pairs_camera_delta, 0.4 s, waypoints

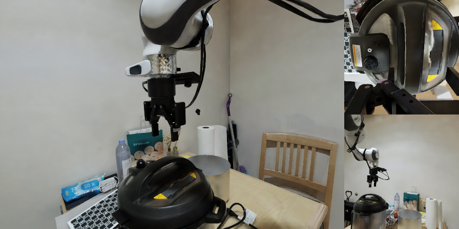R -21 64 475, 5 99 16, 71 8 -70, 76. Camera 535, -5 -99 -16

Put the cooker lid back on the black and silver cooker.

position x=-2 y=+2 z=+1 rotation rx=-0.3 ry=-0.1 rz=-0.2 grip=-1
